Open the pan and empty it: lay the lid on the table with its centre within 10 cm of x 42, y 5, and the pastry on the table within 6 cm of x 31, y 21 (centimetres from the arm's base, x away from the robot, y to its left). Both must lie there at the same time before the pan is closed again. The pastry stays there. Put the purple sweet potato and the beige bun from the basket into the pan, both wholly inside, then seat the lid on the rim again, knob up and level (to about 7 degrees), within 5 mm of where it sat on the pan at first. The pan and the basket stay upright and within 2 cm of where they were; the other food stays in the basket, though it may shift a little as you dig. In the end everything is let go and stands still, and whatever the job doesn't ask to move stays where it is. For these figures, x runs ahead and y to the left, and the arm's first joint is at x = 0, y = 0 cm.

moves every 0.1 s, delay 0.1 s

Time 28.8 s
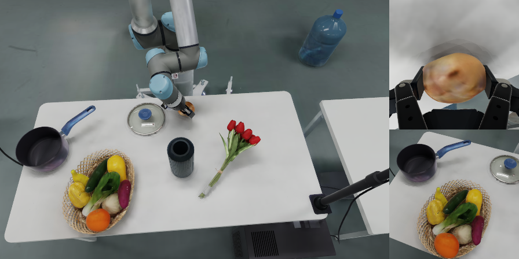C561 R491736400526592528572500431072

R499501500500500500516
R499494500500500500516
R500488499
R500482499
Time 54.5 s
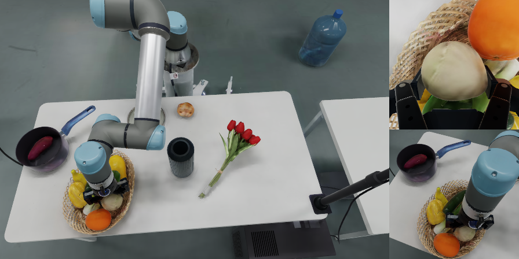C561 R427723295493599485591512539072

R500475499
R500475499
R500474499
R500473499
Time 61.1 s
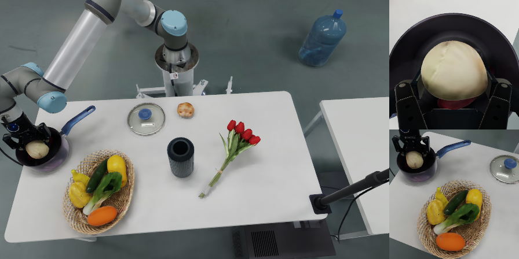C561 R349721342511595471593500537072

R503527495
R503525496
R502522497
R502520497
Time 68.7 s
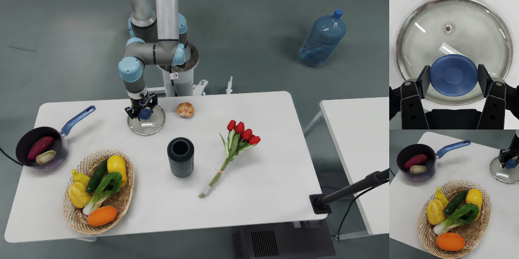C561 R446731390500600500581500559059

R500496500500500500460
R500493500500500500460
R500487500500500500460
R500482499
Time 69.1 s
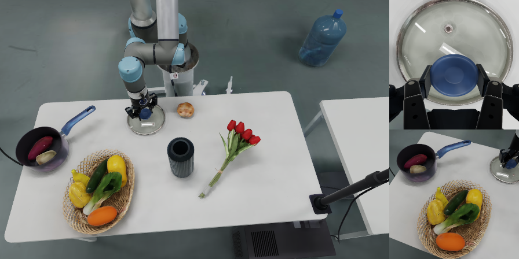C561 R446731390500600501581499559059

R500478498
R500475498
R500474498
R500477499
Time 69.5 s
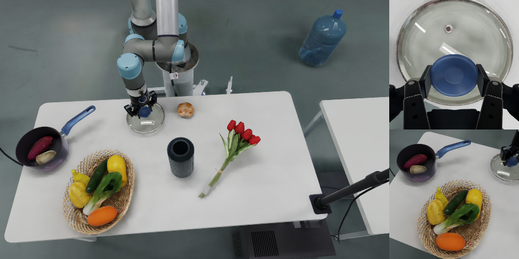C561 R446727390500600501581499559059

R500476499
R500476499
R500475499
R500474499
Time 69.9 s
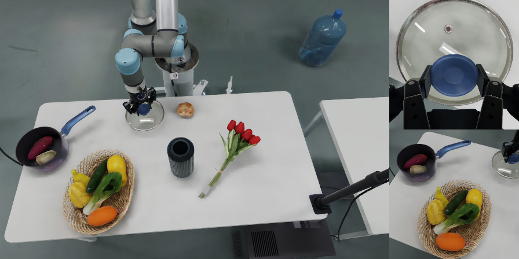C561 R446721390500600501581499559059

R500474499
R500477499
R500482499
R500488499
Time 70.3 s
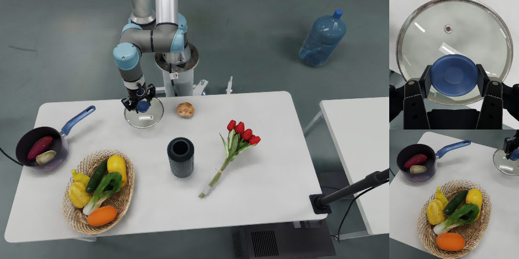C561 R446715390500600501581499559059

R500492498
R500495498
R500497498
R500497499
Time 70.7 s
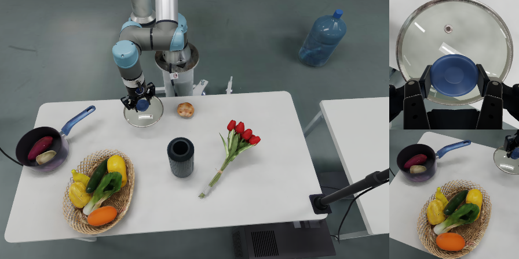C561 R446714390500600501581499559059

R500498499
hold
hold
hold
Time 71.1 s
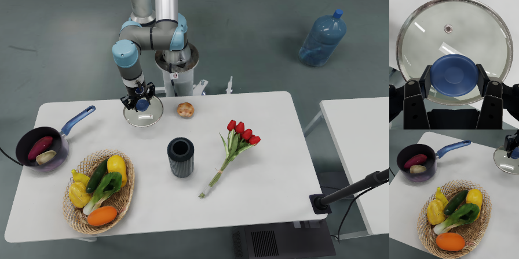C561 R446713390500600501581500559059

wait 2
R498499497
R492495489
R482490476
R469484461
R454479446
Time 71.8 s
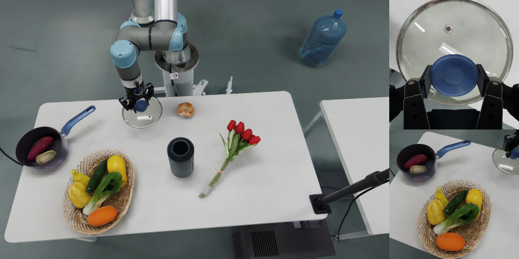C561 R444712386500600500581500559059

R437475434
R420474426
R403474422
R421481440
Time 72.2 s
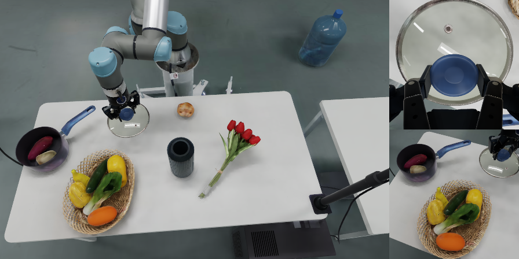C561 R431706372500600500581500559059

R409484442
R398488447
R381491449
R402494462
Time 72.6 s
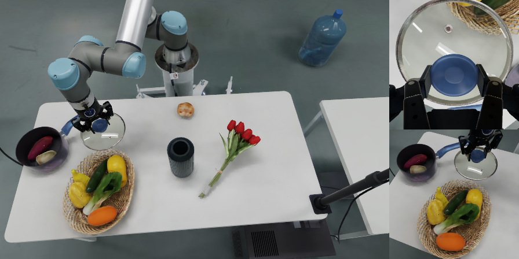C561 R405701355500600500581500559059

R394498468
R390501476
R383504482
R383507490
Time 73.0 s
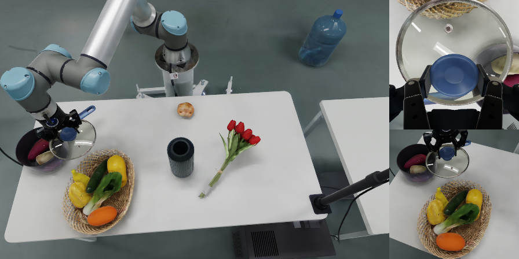C561 R383700348500600500581500559059

R392509497
R409509502
R432508504
R456506504
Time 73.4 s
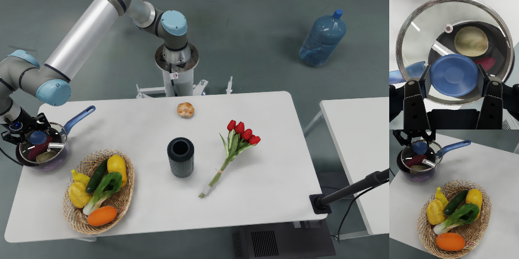C561 R357701346500600500581500559059

R475505503
R487504502
R494503501
R497502501
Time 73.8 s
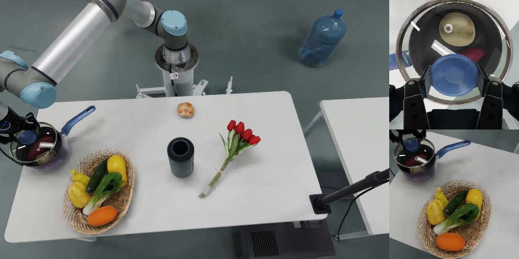C561 R349702346500600500581500559059

R499502500
R499502500
hold
hold
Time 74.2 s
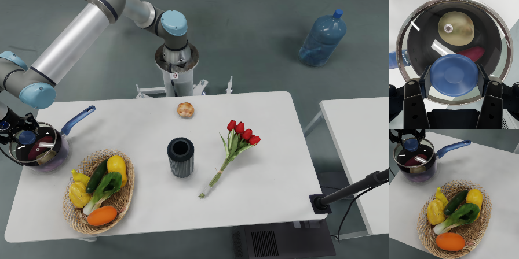C561 R348703346500600501581500559059

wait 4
R500506501
R500511501
R500517502
R500520502
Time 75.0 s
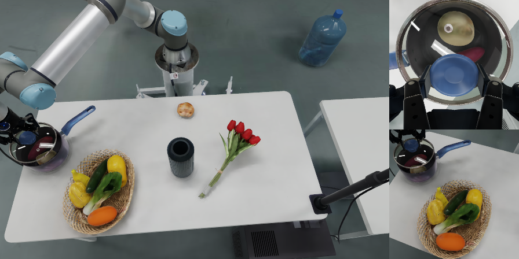C561 R348704346500600500581500559059

R500518502
R500514501
R500513501
R500512501
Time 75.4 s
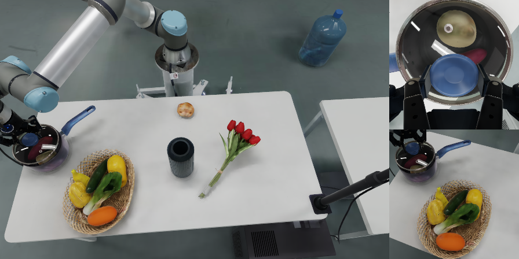C561 R348708347500600500581500559059

R500512501
R500511501
R500509500
R500508500
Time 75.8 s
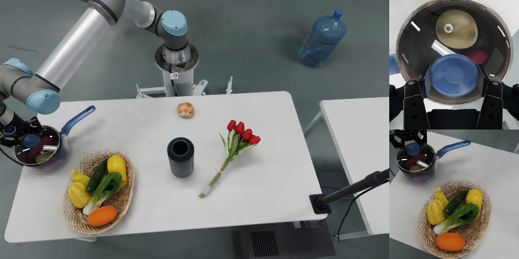C561 R348710347500600500581500559059

R500506500
R500505501
R500504501500500500529
R500503501500500500529
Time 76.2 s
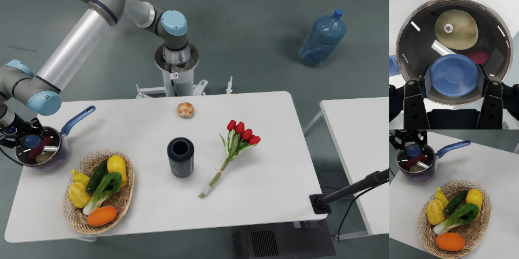C561 R348711347500600500581500559059

R500501501500500500529
R500500501500500500529
R500494501500500500528
R500488500500500500514
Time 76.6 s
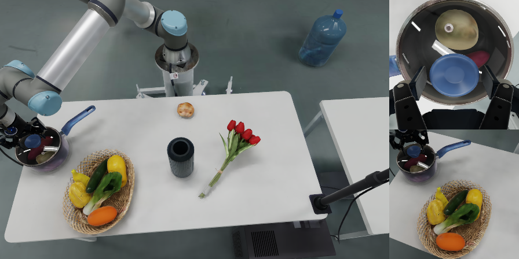C561 R348712347500600500581500559081

R500482500
R500476499
R500473499
R500472499
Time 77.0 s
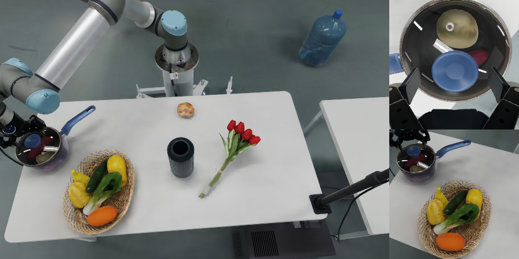C561 R348709347500600501581499559088

R500472499
R500473499
R500473499
R500473499
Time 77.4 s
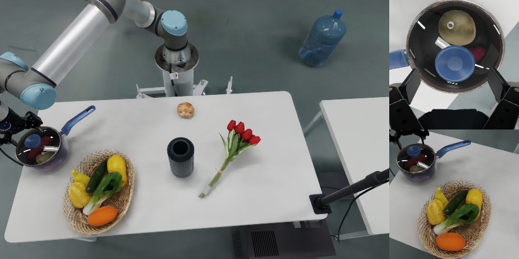C561 R348702347500600501581499559088

R500479499
R500484499
R500490499
R500493499
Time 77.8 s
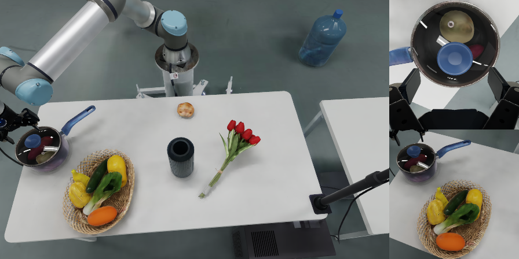C561 R348699347500600501581499559088

R500495499
R500496500
R500496500
R500498500
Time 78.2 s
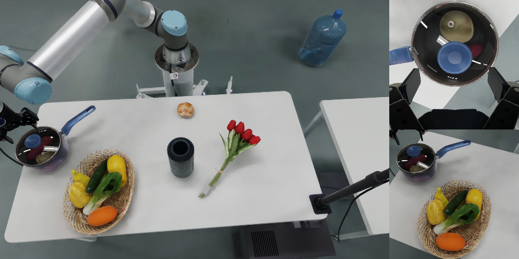C561 R348698347500600501581499559088

hold
hold
hold
hold
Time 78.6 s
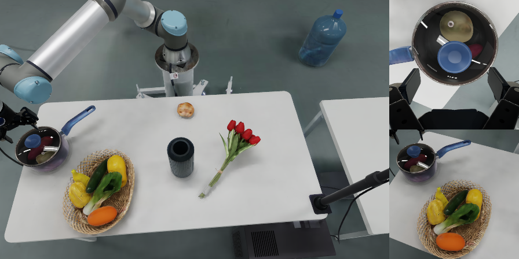C561 R348697347500600500581500559088

hold
hold
hold
hold
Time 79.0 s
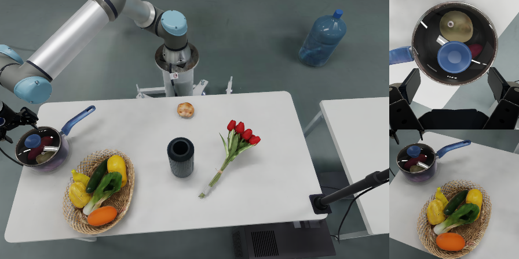C561 R348697347500600500581500559088

hold
hold
hold
hold
